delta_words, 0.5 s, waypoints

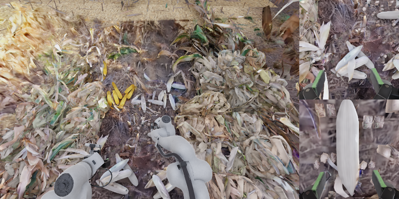R 118 1256 563, -2 99 12, 3 -12 99, 90. L -293 865 219, 1 88 47, 100 2 -6, 90. Camera 1547, 0 79 61, 100 0 0

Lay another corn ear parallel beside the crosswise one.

R left 4 down 89 away 10 tipright 1 open 1 L open 1
